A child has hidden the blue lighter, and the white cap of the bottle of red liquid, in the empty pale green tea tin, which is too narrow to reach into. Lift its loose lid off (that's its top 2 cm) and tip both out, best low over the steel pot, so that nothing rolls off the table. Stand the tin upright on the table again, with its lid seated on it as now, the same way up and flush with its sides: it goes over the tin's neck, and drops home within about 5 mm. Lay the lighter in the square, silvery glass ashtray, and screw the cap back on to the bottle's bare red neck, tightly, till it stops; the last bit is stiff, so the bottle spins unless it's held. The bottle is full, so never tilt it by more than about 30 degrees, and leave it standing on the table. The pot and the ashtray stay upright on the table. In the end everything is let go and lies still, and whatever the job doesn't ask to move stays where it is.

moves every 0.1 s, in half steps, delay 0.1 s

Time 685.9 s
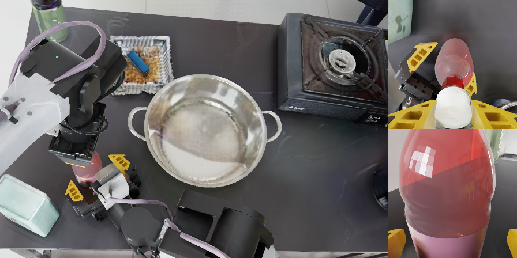C564 R476710322438510578578499562088 L475682320498600498519502598028

R485502506503494503500 L504496499
R484500502503494503500 L503496497
R485498500503494503500 L503496497
R489496497501494502500 L501496498
R493496496501494502500 L503494497
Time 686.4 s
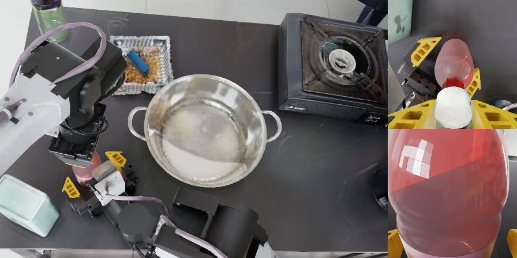C564 R474711323438509578578499562088 L475682320498600498519502598028

R493496496501494502500 L503494497
R493496496501494502500 L503494497
R493496496501494502500 L503494497
R495496495501494502500 L503492497
R495496495501494502500 L503492497
R495498495 L504492499
R495496497 L504492499
R497496497 L504492499
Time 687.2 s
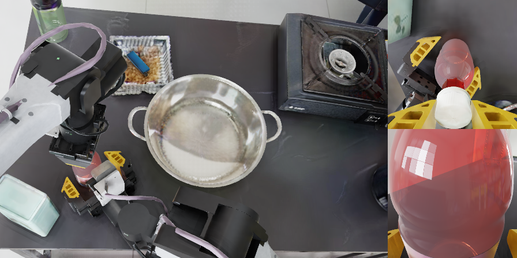C564 R474711323437509577577499563088 L475683320498600498519502598028

R497496497 L504492499
R497496497 L503492497
R497496497 L502492499
R497496497 L502492499
R497498497 L502492499
L502492499
L502492499
L502492499
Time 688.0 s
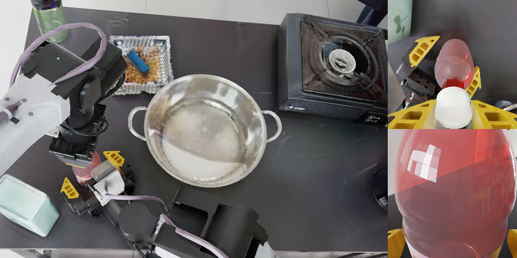C564 R473711323436508576577499564088 L475683320498600498519502598028

R499500498500500500494 L500492500502500499504
R500500500500500500494 L500492500
R500500500500500500487 L501492502
R500500500500500500487 L502492501
R500500500500500500487 L502492501
R500500500500500500487 L502492501
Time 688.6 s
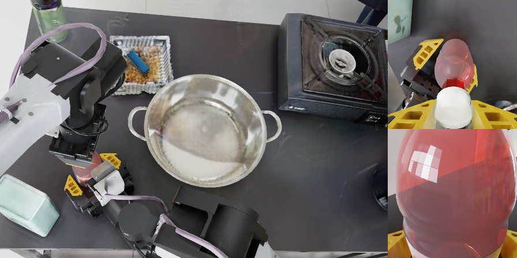C564 R473711323436508576576499564067 L475683320498600498519502598028

R500500500500500500487 L502492501
R500500500500500500487 L502494501
R500500500500500500487 L502492501
R500500500500500500494 L502494501
R500500500500500500494 L502496501
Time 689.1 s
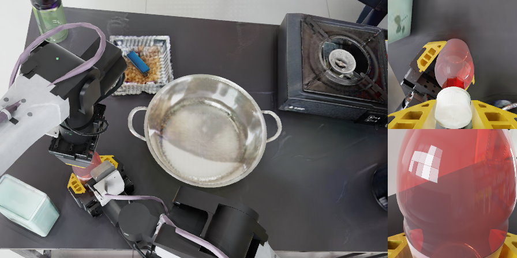C564 R473711323436508576576499564056 L475682320498600499519502598028

R500504500500500500494 L502498501
R500506500500500500504 L504502501
R500510500 L504510499
R500512500 L504520499
R500512500 L500532492
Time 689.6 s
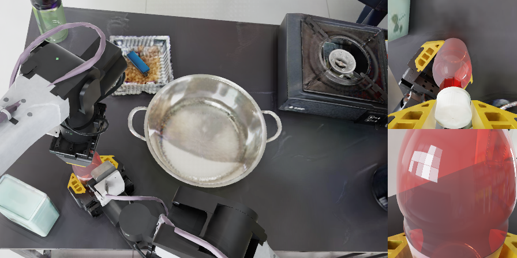C564 R473711323436507576576500564056 L475683321499600500519500598029

R500512500 L497542490497502503500
R499512498 L498534494
R499512498 L497530490495502503500
R499512498 L496534486493502504500
R499512498 L496534486491502504500
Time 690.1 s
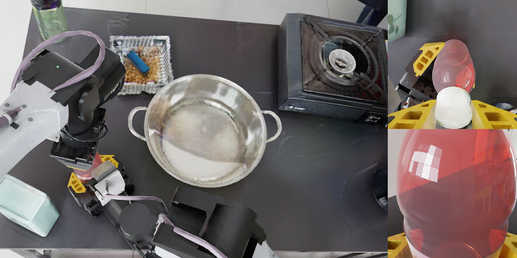C564 R473711323436506576577500564057 L475686320500600501519499598029

R499512498 L494536485489502507500
R499512498 L494538485489502507500
R499512498 L494538485489502507500
R499512498 L494538485487502507500
R499512498 L494538485487526507500
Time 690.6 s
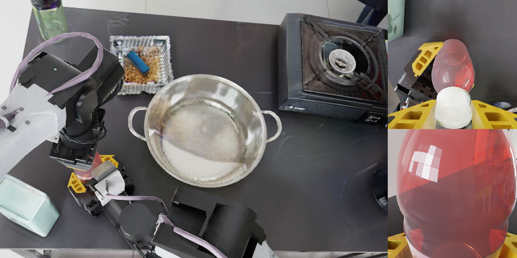C564 R473711323436506576577500564057 L475686320500600502519498598029

R499510498 L496538485487550507500
R499510498 L494538485487572507500
R499510498 L494538485487584507500
R499510498 L494538485487588507500
R499510498 L496536485487590507500
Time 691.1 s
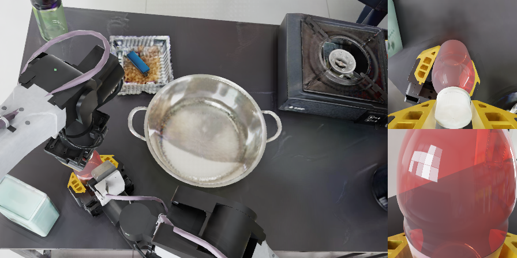C564 R473711323436506576577499564057 L475686320500600502551498586029

R501510498 L496534486487592507500
R501510498 L498534486487594506500
R501510498 L499534488487594506500
R503510497 L499532488487594506500
R504510499 L498532486487594506500
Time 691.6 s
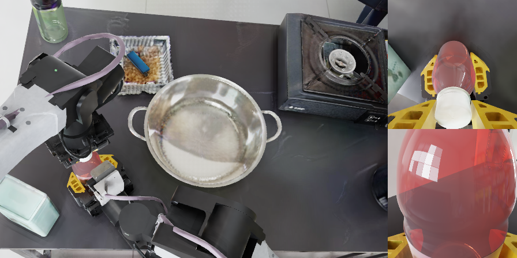C564 R473711324437506577577499563057 L475686321500600503584498554029

R501510496 L500532485487606506500
R500510494 L500532485487612506500
R500510494 L500532485487614506500
R500510494 L498532486487610506500
R500510494 L498532486487610506500
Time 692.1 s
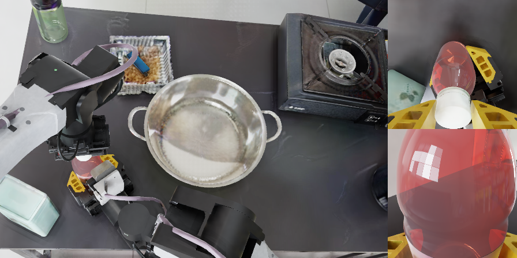C564 R473711324437506578578499563057 L475687321501600503600499507029

R500510494 L498532486487612506500
R500510492 L498532486487614507500
R500510492 L498532486487614507500
R500510492 L498530486489610505500
R500506492 L501526489489592505500
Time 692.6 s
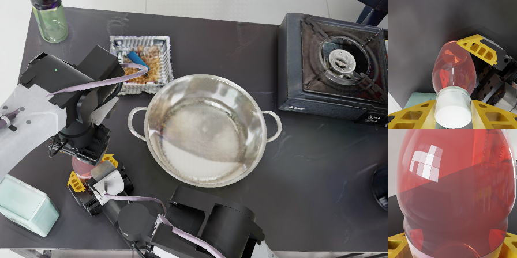C564 R473711324437506578578499563057 L475687321501600502589500455029

R500504492 L502520491491580504500
R500500494 L505516495493568504500
R500498492 L508510498495562503500
R500496492 L508510498495552503500
R500494492 L508510498495540503500
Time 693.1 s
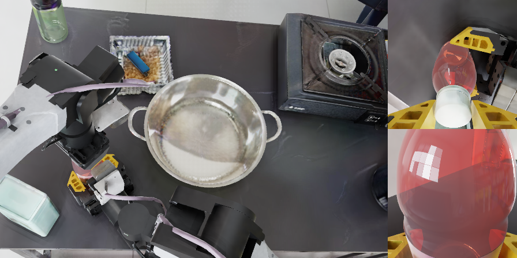C564 R473711324437506578578499563057 L474687321501600502573501431029

R500494492 L508510500495530503500
R500494492 L508510500495524503500
R500494492 L508510500494522502500
R500494492 L508510500494520502500
R500494494 L510510497494518502500
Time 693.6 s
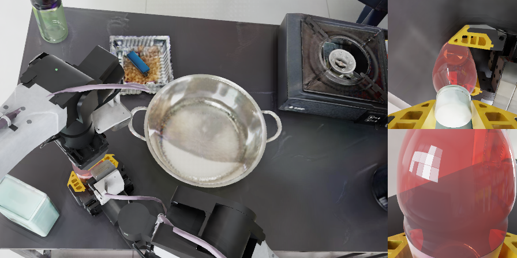C564 R473711324437507577577499564057 L474687321500600502568501427029

R501494498 L510508499496516501500
R502496501 L511508501496512501500
R505496503 L511508501496510501500
R505494503 L511508501496510501500
R505496503 L511508501496510501500
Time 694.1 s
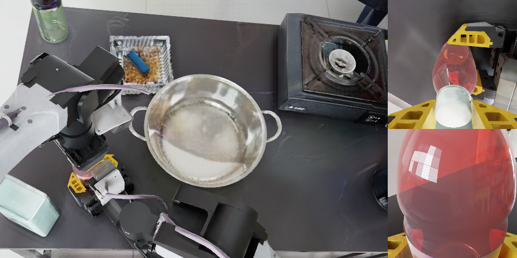C564 R473711323435507576576499565057 L474687320500600501566501425029

R505496503 L511508501496508501500
R505496503 L511508501496508501500
R505496503 L511508501496508501500
R505496503 L511508501496508501500
R505496503500504500490 L511508501496532501490
R505496503 L511508501496556501490
R505496503 L509506502498574501490
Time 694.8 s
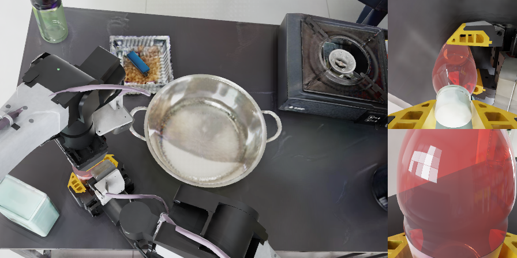C564 R473711323435508576576500565056 L474687320499600501558501419028

R503496503 L510506499498582499490
R503498503 L510506499498562499490
R505498503 L510506499496540499490
R503498503 L510506497496522499490
R503498503 L510506499498514499490
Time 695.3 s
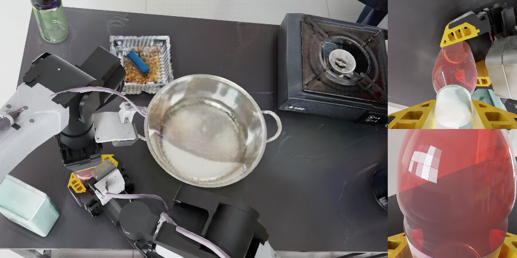C564 R473711323435508576576500565056 L474687320499600501530501405028

R503498503 L510506499498510499490
R503498503 L510506499498506499490
R503496503 L510506497496506499490
R503498503 L510506497496504499490
R503496503 L510506499
R503496503 L510506499
R503498503 L510506499
R503496503 L510506499
R503496503 L510506499
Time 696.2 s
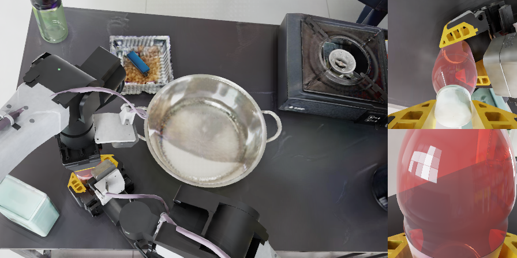C564 R473711323435508576576500565056 L474687321499600500528501404028

R503498503 L510506499
R503496503 L508506500
R503498503 L508506498
R503498503 L507506496
R503498503 L507506496498532499490
R503498503 L507506496498560499490
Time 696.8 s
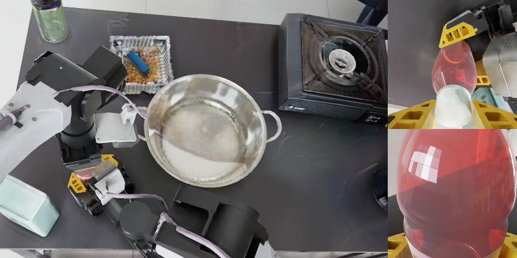C564 R473711323435508576576500565056 L474687321498600500525500403028

R503498503 L505506497498584499490
R503498503 L507506494498594499490
R503498503 L507506494498572499490
R503498503 L507504494498546499490
L507504494497524497490
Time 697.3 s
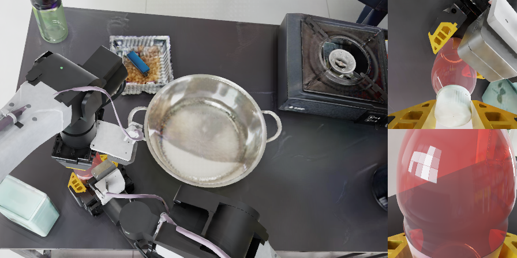C564 R473711323435508576576500565056 L474687321498600500482499402028

L507506494497514497490
L507506494497510497490
L507506494497506497490
L507504494497504497490
L507504494
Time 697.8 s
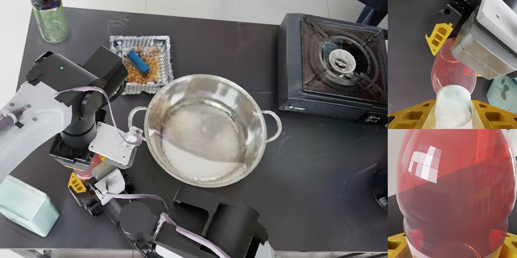C564 R473711323435508576576500565056 L474687321498600500477499403028

L505506495
L505506495
L505506495
L505504495
L505504495
L505506495498524499490
L505506495498546499490
L505504495498564499490
L505504495498574499490
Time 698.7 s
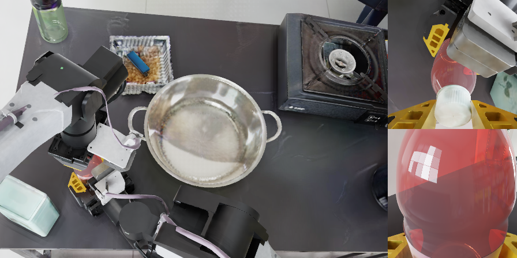C564 R474711324436508577577500564056 L475687321498600500464499407028

L504506493496558499490
R492498494501494502490 L500506492496546501490
R490498492499492502490 L499506490496536501490
R490498492499492502490 L499506490496530501490
R490498492499492502490 L497506490496528501490
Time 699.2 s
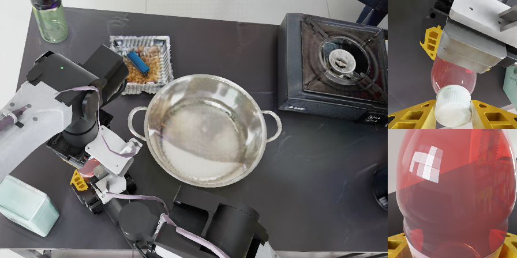C564 R475711324439508579579498561056 L475687322500600501451501413028

R490498492499492502490 L497506490496526501490
R490498492499492502490 L497506490496526501490
R490498492499492502490 L497506490496524501490
R490498494499492502490 L499506490496524501490
R490498494499492502490 L497506490496524501490
R490498492499492502490 L497506490496524501490
R490498492499492502490 L497506490496524501490
R490498492499492502490 L497506490496524501490
R490500492499492502490 L497506490496524501518
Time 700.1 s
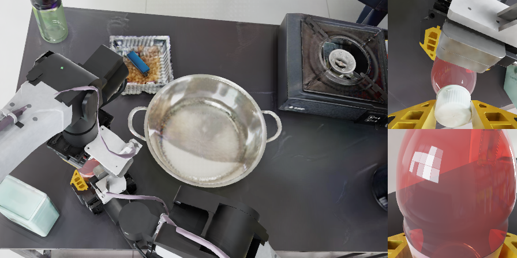C564 R475711324439508579579498561056 L476687322500600501450501413028

R490500492499492502490 L499506490496524501519
R495498495 L498504492496514501512
L491504496
L487504499499490504500
R505500503501506502490 L488504501499486504500
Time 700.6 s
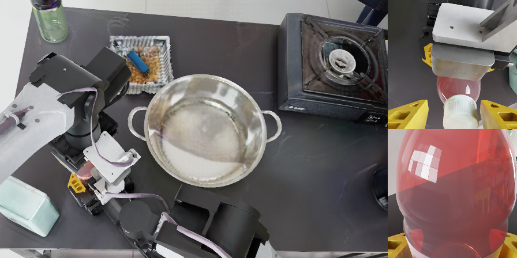C564 R473711323434508575575499566056 L477687320501600499436500423046

R507498504501506502490 L488496501499484504500
R507498504501506502490 L488488501501484504500
R507500504501506502530 L489466507503484503508
R507500504501506502530 L493444512506484500508
R508498506501508502517 L499426519515484494509
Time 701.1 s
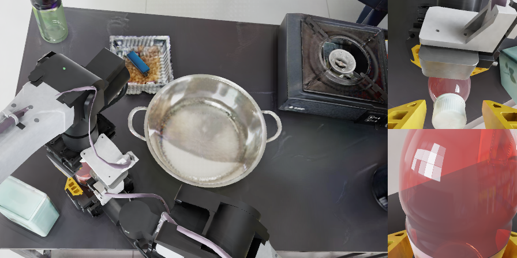C564 R472711323433509574574499567085 L476684318499600496436496423053

R510496508501510502500 L499422521521484492505
R511496510503512503500 L496426516521484492505
R511492510503512503500 L493426514522484490500
R514492507501512504500 L493440512521484492500
R516490506501512504500 L492454510515484494500
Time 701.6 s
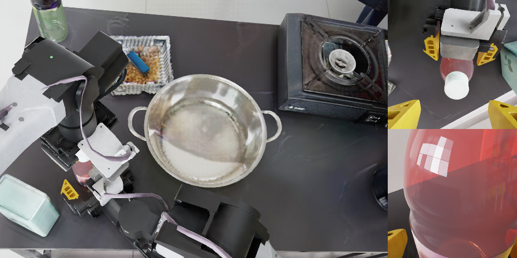C564 R472712322433510573574498568085 L477675319503600503436504423060

R527482491501512502500 L490466511512484497500
R536472478498512501500 L490472511510484497500
R547450465496512501500 L492472510510484497500
R552434461497514503500 L492472510510484497500
R550418468498518507500 L493474512512484497500
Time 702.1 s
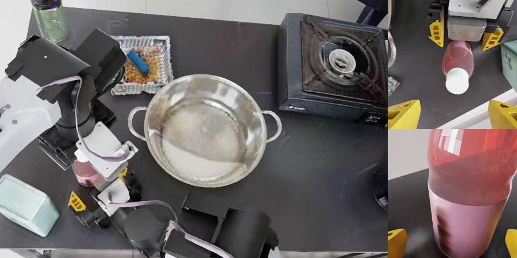C564 R478711314431519570571496570085 L477674319504600503436505424060

R545418476498520509500 L493474512510484497500
R536432488501520510500 L490474511510484497500
R534440495501520510500 L493474512510482497500
R531452498500520508500 L492476510510482497500
R529450499501520510500 L492476510510482497500
